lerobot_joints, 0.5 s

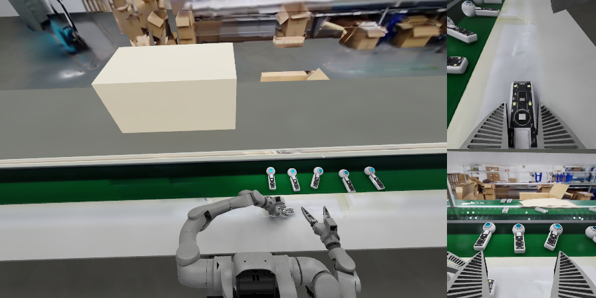R joints -137 -3 48 -150 36 -23 20, 344 -429 160, 93 -1 -36, -1 -100 0, 119. L joints 22 13 73 -98 -35 53 -21, 382 -299 27, 2 -71 -71, -100 -2 -1, 50. Camera -82 78 1270, 63 1 -78, -2 -100 -3
{"right_j1.pos": -136.6, "right_j2.pos": -2.6, "right_j3.pos": 47.6, "right_j4.pos": -150.5, "right_j5.pos": 36.1, "right_j6.pos": -22.8, "right_j7.pos": 20.1, "right_grip.pos": 99, "left_j1.pos": 21.5, "left_j2.pos": 12.8, "left_j3.pos": 73.2, "left_j4.pos": -98.5, "left_j5.pos": -34.9, "left_j6.pos": 53.2, "left_j7.pos": -21.4, "left_grip.pos": 42}

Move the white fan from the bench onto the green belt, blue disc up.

{"right_j1.pos": -136.6, "right_j2.pos": -2.6, "right_j3.pos": 47.6, "right_j4.pos": -150.5, "right_j5.pos": 36.1, "right_j6.pos": -22.8, "right_j7.pos": 20.1, "right_grip.pos": 99, "left_j1.pos": 19.7, "left_j2.pos": 13.9, "left_j3.pos": 70.6, "left_j4.pos": -102.0, "left_j5.pos": -37.2, "left_j6.pos": 57.2, "left_j7.pos": -21.7, "left_grip.pos": 37}
